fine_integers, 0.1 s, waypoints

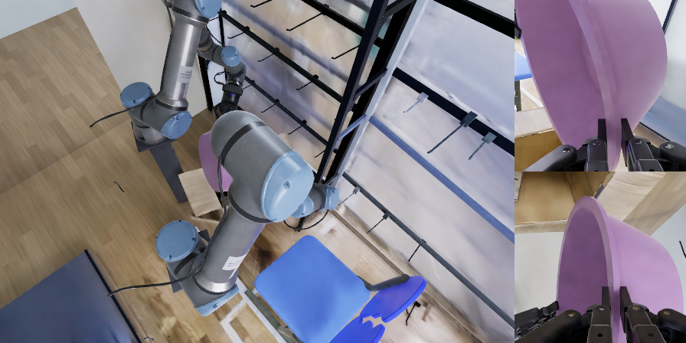R 311 -96 630, -56 71 -44, -83 -48 28, 10. L 278 203 612, -54 -81 -21, -83 49 25, 14. Camera 108 -606 1639, 19 47 -86, 93 -38 0
31063,-9643,62988,-19920,13958,14601,1040,27849,20314,61169,10530,-14777,5179,1367

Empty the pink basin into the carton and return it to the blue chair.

30209,-12628,63919,-20582,12801,11699,24,27986,17437,62128,10167,-17146,6399,18
